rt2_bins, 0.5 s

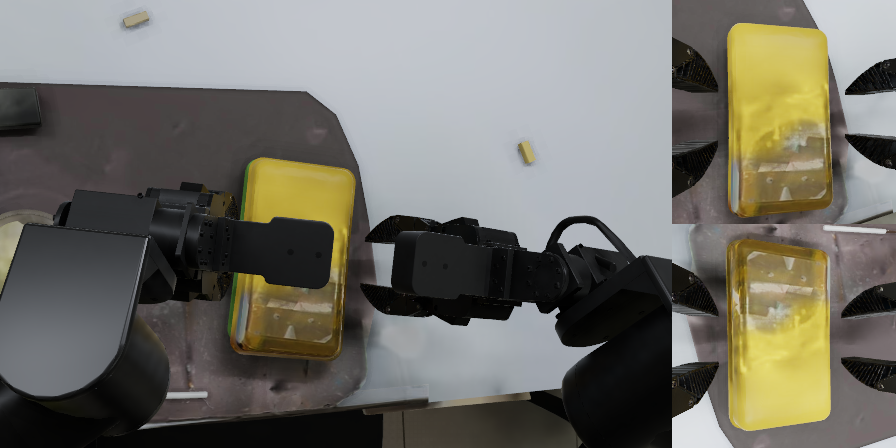R 275 -74 61, 5 37 -93, 99 -11 1, 41. L 291 86 61, -3 -36 -93, -99 11 -1, 43. Camera 284 191 858, 4 -27 -96, 0 -96 27

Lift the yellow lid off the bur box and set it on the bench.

0 129 137 118 128 128 128 156 127 119 117 128 128 128 155
